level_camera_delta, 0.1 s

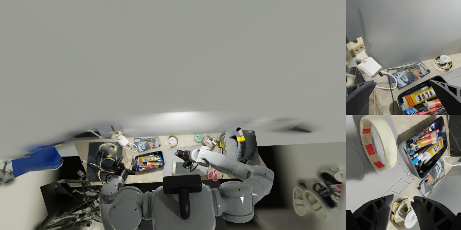R 26 1364 283, -61 77 18, -71 -63 31, 31. L -271 1248 231, 21 57 80, 97 -3 -24, 79. Camera 1473, 0 92 39, 100 1 0

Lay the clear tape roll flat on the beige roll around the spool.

R502500500528464491499
